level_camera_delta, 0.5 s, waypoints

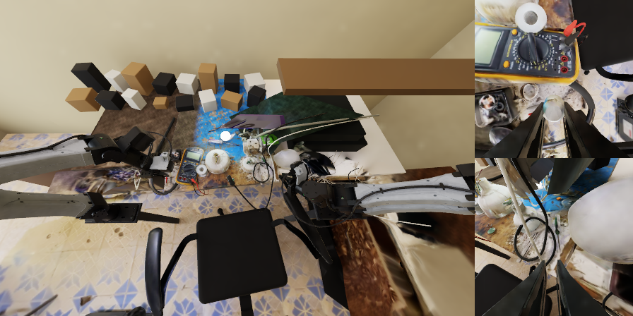R 210 593 210, -52 55 66, 83 12 55, 16. L -306 580 223, 39 92 -1, -3 0 -100, 27. Camera 657, 1 89 45, 100 -1 0

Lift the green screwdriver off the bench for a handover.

R501540521502503491499 L507528498500503506473
